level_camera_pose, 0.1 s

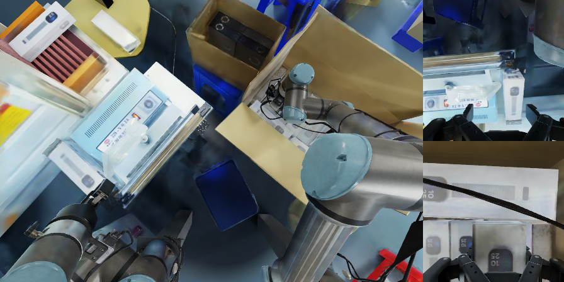R 288 948 313, 0 100 0, -74 0 68, 77. L -323 530 -69, -31 90 31, -72 0 -70, 88. Camera 780, -2 99 14, 100 2 0
R572737328500600500426500568077 L419632233469590531428500430088

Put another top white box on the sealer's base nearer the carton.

R572716325500600500424500565062 L419633233
